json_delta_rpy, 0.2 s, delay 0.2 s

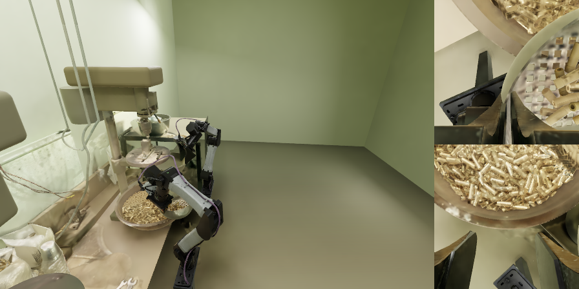R 114 -120 344, 52 56 -65, 72 -69 -2, 52. L 126 237 256, 38 -29 -88, -40 -91 12, 4. Camera -208 964 926, 10 -91 -39, -99 -10 0

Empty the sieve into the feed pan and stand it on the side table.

{"right": {"position": {"x": -12.2, "y": 36.5, "z": -17.1}, "rotation": {"roll": 0.3, "pitch": 0.5, "yaw": 0.0}}, "left": {"position": {"x": -21.1, "y": -25.1, "z": 0.4}, "rotation": {"roll": -0.1, "pitch": -0.2, "yaw": -3.5}, "grip": 0.00}}
